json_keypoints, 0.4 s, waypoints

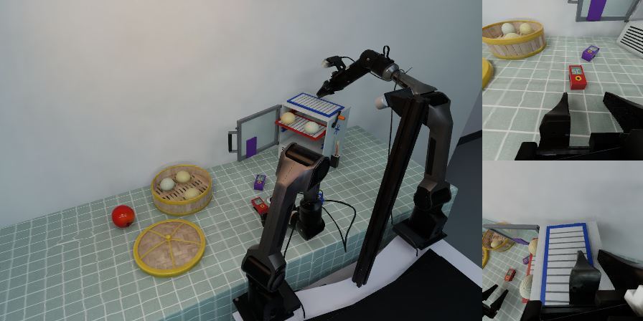R 502 -242 304, 63 32 -71, 35 -93 -11, 31. L 253 114 41, 86 1 -51, 1 -100 1, 69. Camera -441 580 841, 73 -37 -58, -45 -89 0
{"right": {"points": [426.9, -280.7, 389.5, 493.3, -218.4, 307.2, 511.1, -266.2, 301.4]}, "left": {"points": [149.8, 112.9, 102.3, 253.5, 68.9, 41.3, 252.3, 158.2, 40.4]}}

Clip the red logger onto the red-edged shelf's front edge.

{"right": {"points": [426.9, -280.7, 389.7, 493.1, -218.4, 307.2, 511.1, -266.5, 301.4]}, "left": {"points": [195.4, 112.6, 80.6, 301.3, 73.8, 19.8, 296.3, 163.3, 20.2]}}
